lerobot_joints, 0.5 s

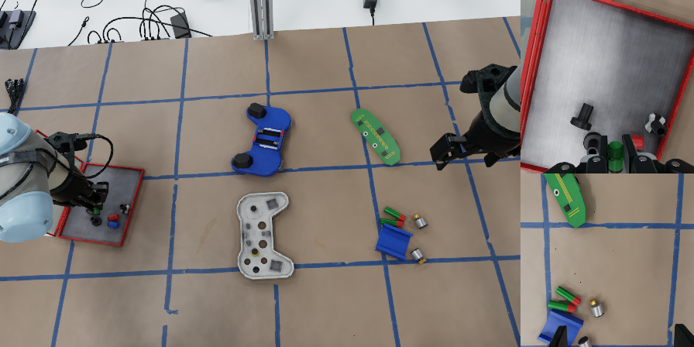R joints 74 -94 116 -113 -91 -17, 457 -367 194, 0 -1 -100, 0 -100 1, 87. L joints -69 -100 -125 -46 90 14, 462 405 63, -2 0 -100, 11 -99 0, 16. Camera 171 -12 823, 42 4 -91, -3 -100 -6
{"right_j1.pos": 74.4, "right_j2.pos": -93.7, "right_j3.pos": 116.4, "right_j4.pos": -113.0, "right_j5.pos": -90.7, "right_j6.pos": -16.6, "right_grip.pos": 100, "left_j1.pos": -69.5, "left_j2.pos": -99.5, "left_j3.pos": -125.5, "left_j4.pos": -46.3, "left_j5.pos": 89.8, "left_j6.pos": 13.9, "left_grip.pos": 19}

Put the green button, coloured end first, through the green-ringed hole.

{"right_j1.pos": 74.4, "right_j2.pos": -93.7, "right_j3.pos": 116.4, "right_j4.pos": -113.0, "right_j5.pos": -90.7, "right_j6.pos": -16.6, "right_grip.pos": 100, "left_j1.pos": -71.8, "left_j2.pos": -103.1, "left_j3.pos": -120.6, "left_j4.pos": -55.8, "left_j5.pos": 81.3, "left_j6.pos": 5.2, "left_grip.pos": 0}
